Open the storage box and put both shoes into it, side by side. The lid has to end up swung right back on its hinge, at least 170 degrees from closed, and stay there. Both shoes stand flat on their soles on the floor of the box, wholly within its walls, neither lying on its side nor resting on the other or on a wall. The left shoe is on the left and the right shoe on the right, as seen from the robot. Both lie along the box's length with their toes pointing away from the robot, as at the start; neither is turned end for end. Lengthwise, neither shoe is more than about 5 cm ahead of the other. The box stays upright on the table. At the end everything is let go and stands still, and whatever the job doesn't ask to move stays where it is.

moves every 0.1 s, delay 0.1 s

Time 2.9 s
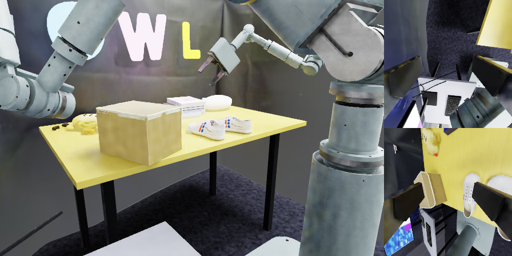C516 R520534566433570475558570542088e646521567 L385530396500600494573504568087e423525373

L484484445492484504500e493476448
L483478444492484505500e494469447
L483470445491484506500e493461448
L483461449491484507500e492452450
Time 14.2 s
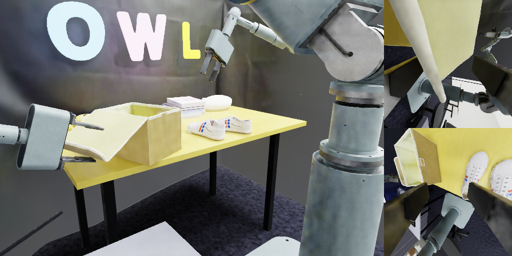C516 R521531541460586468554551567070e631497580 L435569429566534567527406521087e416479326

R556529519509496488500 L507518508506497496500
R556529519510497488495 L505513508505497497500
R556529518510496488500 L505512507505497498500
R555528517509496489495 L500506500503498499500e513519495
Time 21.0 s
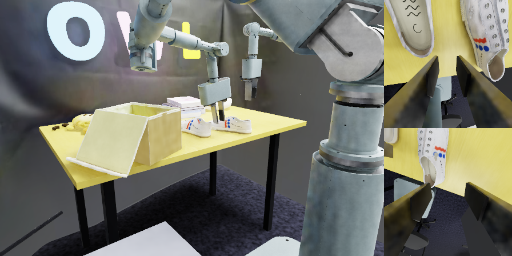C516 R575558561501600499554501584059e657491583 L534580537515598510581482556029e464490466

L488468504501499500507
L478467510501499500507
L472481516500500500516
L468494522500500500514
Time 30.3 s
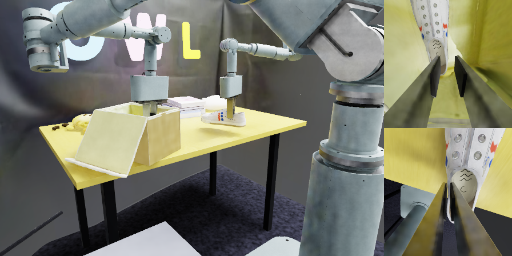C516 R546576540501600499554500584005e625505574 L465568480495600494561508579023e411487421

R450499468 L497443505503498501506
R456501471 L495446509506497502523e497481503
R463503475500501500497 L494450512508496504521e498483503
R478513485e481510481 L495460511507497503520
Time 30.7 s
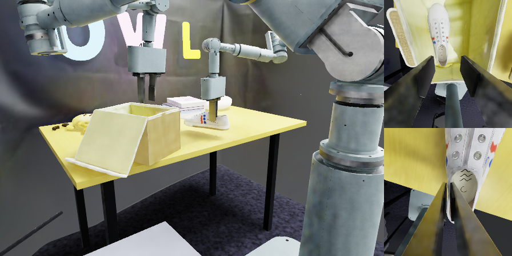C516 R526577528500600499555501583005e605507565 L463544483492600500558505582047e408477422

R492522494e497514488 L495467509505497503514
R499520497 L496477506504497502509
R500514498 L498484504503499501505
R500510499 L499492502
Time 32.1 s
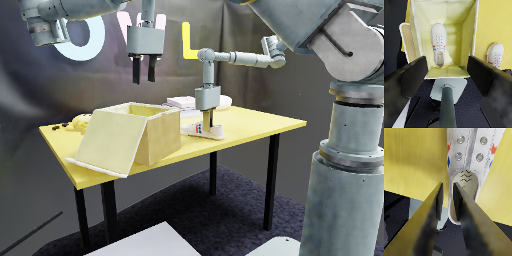C516 R522587525500600499556501583023e602512559 L461530486488599508554500584069e408472424

hold
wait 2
R500488500
R500475500
R499464500 L511502506
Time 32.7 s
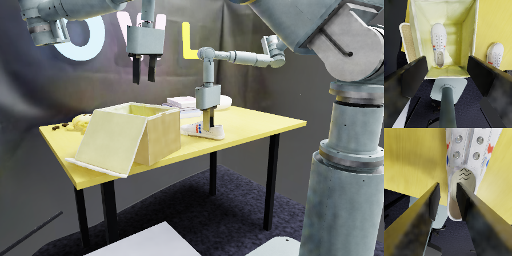C516 R522584525501600499555500583029e601511560 L461530486488599508554500584069e409472425

R499458500 L521504513499500499500
R511455510500502501507 L535506523499500498500
R522452519500505501507 L546507531499500497500e531507544
R538469532500508500516 L553508534498501497492e538506547
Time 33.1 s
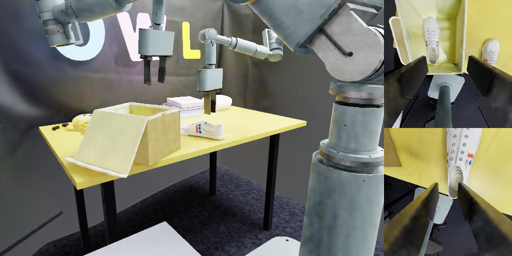C516 R525565526500600498557501582034e603505565 L472532494490599506554500584069e416473435

R550485540500510500514 L557509536498501497492
R556490543501511500518 L557511536498501497494
R556490543500511500515 L556513536498500497500
R554490542500511500516 L550522531498500497500
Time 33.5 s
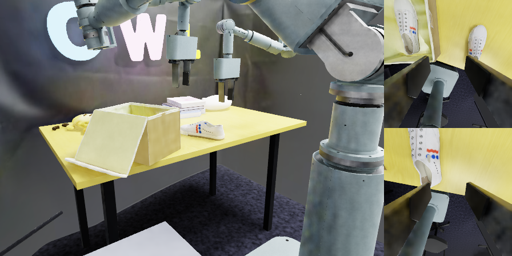C516 R546556543499600499568501573063e623501576 L496536510495600503554500584060e433475453

R552491540501510499512e558494512 L543530526498501498500
R542493531500508499511e547495507 L534538521498501498500
R534494526500507500508 L529544517
R524496519501505500505 L521540512
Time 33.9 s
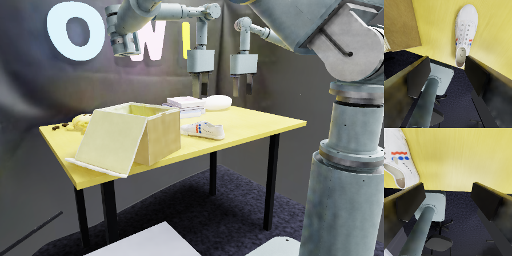C516 R564553557500600499577501564083e644498581 L513548520499600501555499584059e448479463

R516497512500503500500 L515535509499500499500
R508498505 L511525506
R502500501 L507516503e508501503
L503508501e503497502
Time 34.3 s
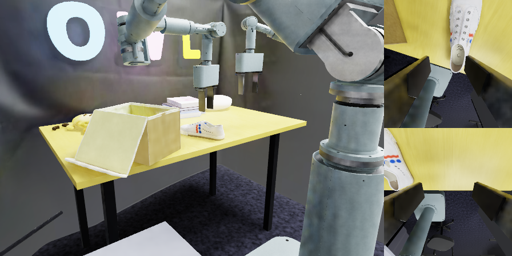C516 R572552562500600498580501560088e653496582 L519563524500600500554500584059e456486465

L500502500
hold
hold
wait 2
L501512501500501500481
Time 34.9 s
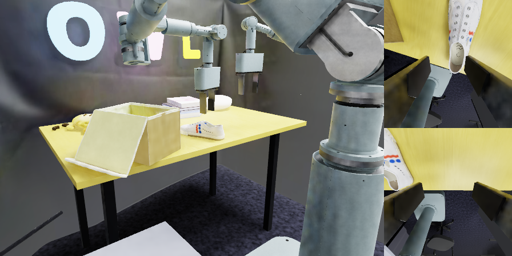C516 R572552562500600498580501560088e653496582 L520565524500600500554500584059e457486465

L503524502499502500481
L504528500499502500484
L504529500500502500488
L502528500500502500493
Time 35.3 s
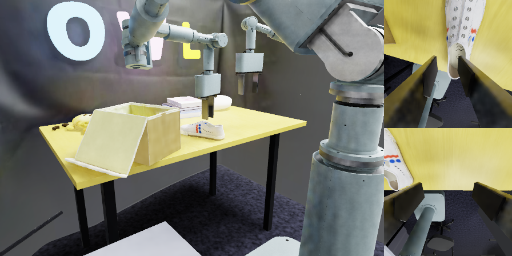C516 R572552562500600498580501560088e653496582 L521574526500600500556500583034e459489465

L501527499499501500495
L500522499
L500517499
L500509499
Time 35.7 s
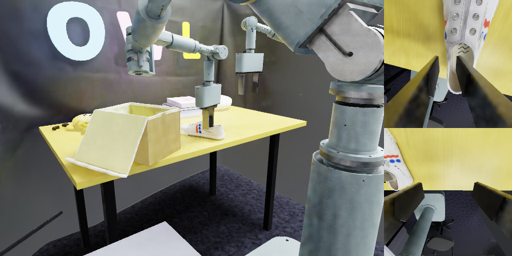C516 R572552562500600498580501560088e653496582 L521584526500600499557500582029e462494464

L500502499
hold
hold
L500500500500500500471
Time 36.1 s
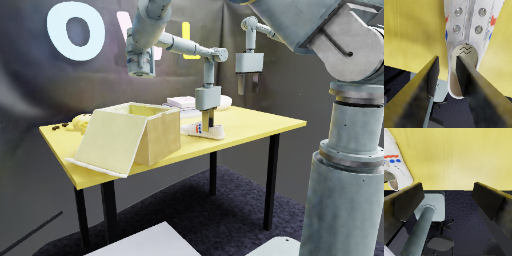C516 R572552562500600498580501560088e653496582 L521586525500600499557501582028e462495464

L500500500500500500471
L500500500500500500488
hold
hold
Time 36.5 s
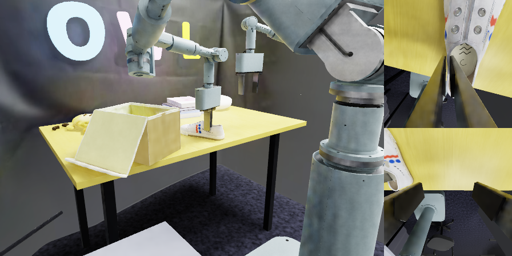C516 R572552562500600498580501560088e653496582 L521586525500600499557501582004e462494464

hold
L500488500
L500476500
L494462495500499498496
L487451491500499497496
L482446489499498497496
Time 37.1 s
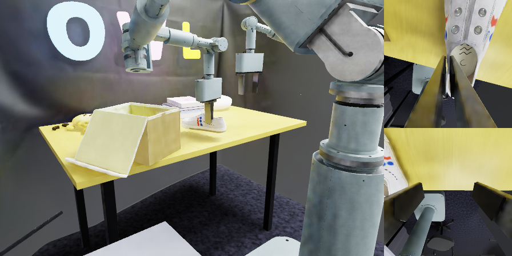C516 R572552562500600498580501560088e653496582 L521574523502600498558500581004e457490464

L479444488499498496496
L478444486499498495496
L476445485499498496496
L471450481499498496496
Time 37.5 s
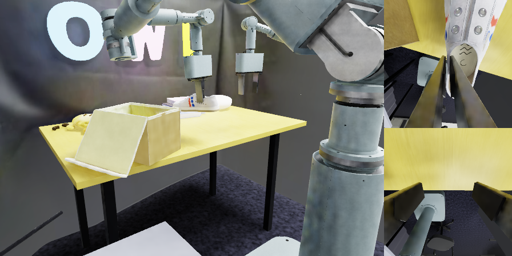C516 R572552562500600498580501560088e653496582 L512551517508600496556499583004e443481459

L466454477498498495496
L460463474498497494496
L456471470498497494496
L453481467498497494496e458496457
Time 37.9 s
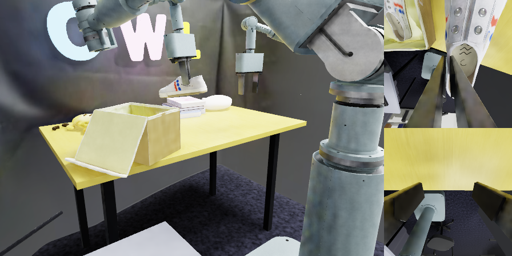C516 R572552562500600498580501560088e653496582 L497533506517598493554497584004e428476448

L450489466498497494496e460500452
L450494466498497495496
L453497467498497495496
L462499473498498496496
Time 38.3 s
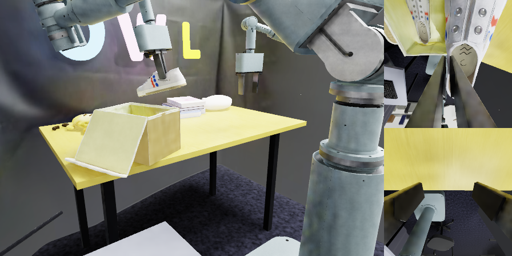C516 R572552562500600498580501560088e653496582 L476527492525597491551495586004e412476430

L469499478499498497496
L478499484
L486500490499499499496
L494500495
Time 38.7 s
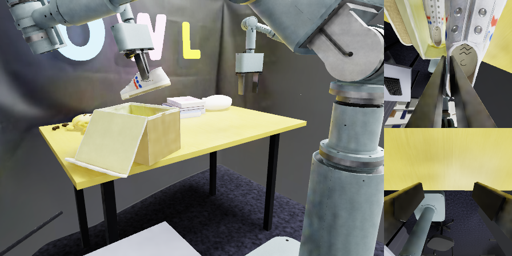C516 R572552562500600498580501560088e653496582 L464527483528595490549495587004e406478417

hold
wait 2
L500511502
L500523503
L501534503
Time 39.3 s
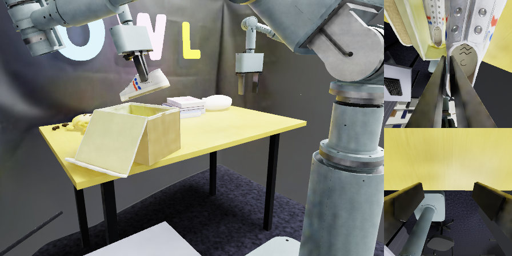C516 R572552562500600498580501560088e653496582 L463528483529595490549494587004e406478416

L501541504500499500496
L502542504501499501496
L503541503501500502496
L503537502502500504496
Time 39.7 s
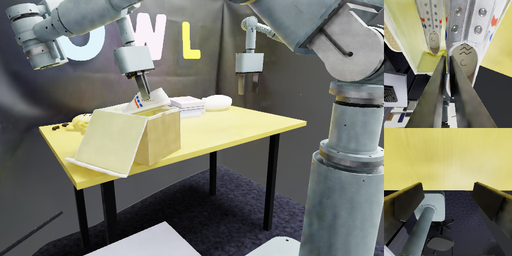C516 R572552562500600498580501560088e653496582 L464547485528596491548494588004e408487414

L505534501503500506496
L506532500504500508496
L506532500505500509496
L506531500505500509496
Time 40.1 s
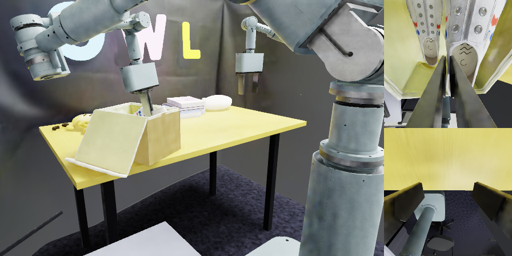C516 R572552562500600498580501560088e653496582 L465562486518598497548494587004e410493413

L506530499505500508496
L505528499504501506496
L504526497502501504496
L502521498501500503496
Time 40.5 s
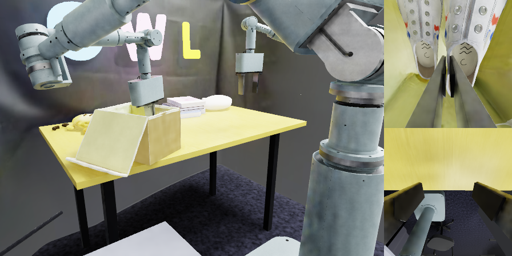C516 R572552562500600498580501560088e653496582 L466573487507600504548493587004e411498412

L502519498501500502496
L501516499
L500514499
L500513499
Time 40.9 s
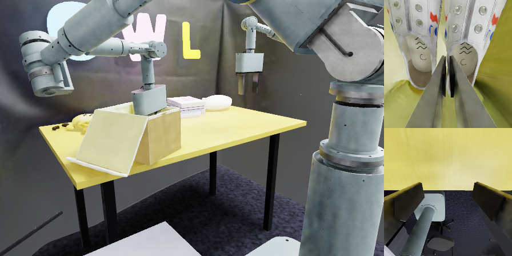C516 R572552562500600498580501560088e653496582 L468582486504600506549493587004e413503411

L500512499
L500506499
hold
hold
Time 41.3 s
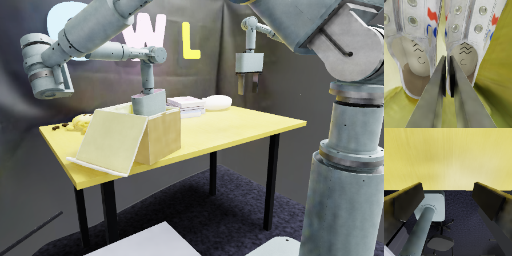C516 R572552562500600498580501560088e653496582 L467585486504600506549493587004e414504410

hold
L500500500500500500514
L500500500500500500514
L500500500500500500506
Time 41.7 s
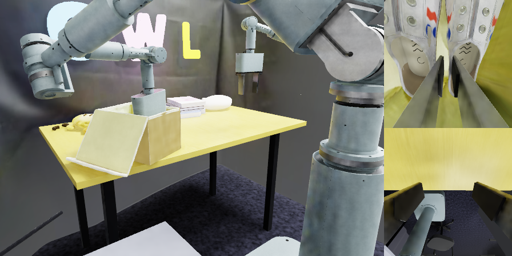C516 R572552562500600498580501560088e653496582 L467585486504600506549493587015e414504410

hold
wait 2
L500490500
L500480500
L500473501
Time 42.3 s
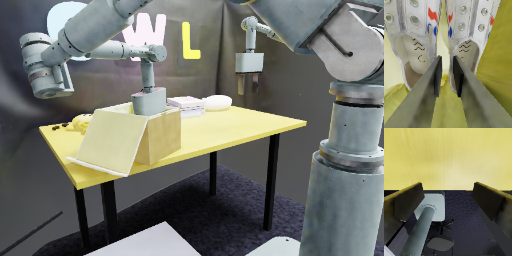C516 R572552562500600498580501560088e653496582 L468584486504600506550493587018e414504410

L500470501
L500461501
L500453501
L498447503501500502510
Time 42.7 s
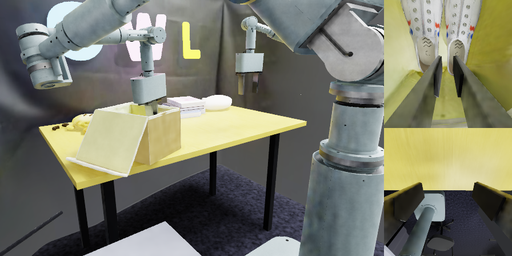C516 R572552562500600498580501560088e653496582 L468568485504600506550493587018e411497413

L496443503501500503510
L492446503501501506533
L488450503501502508530e500477518
L489459502501502507535e502482515
